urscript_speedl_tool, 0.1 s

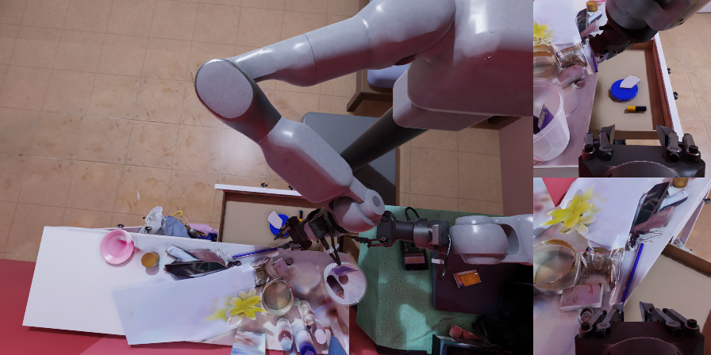R 34 790 -68, -51 81 -31, -51 1 86, 25. L 240 755 -16, -72 69 8, 10 -1 100, 61. Camera 879, 0 99 16, 100 0 0

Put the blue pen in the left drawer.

speedl(in_tool([0.015, -0.013, -0.008, -0.15, -0.01, 0.18]), a=5) # right
rq_move(186) # right
speedl(in_tool([-0.012, 0.000, -0.076, 0.00, 0.00, 0.00]), a=5) # left
rq_move(78) # left
